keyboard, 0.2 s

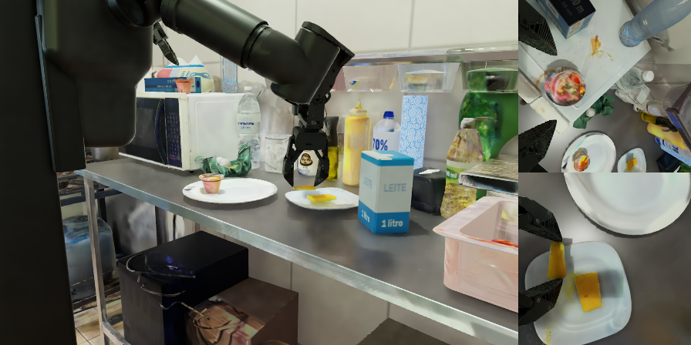R 122 267 1012, -4 98 19, 99 2 13, 60. L -298 -60 1483, 49 87 5, 10 0 -99, 95. Camera 327, 0 22 98, 100 0 0

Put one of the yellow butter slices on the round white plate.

R> a28 r2 w2 k1 e2 x2 L> x1
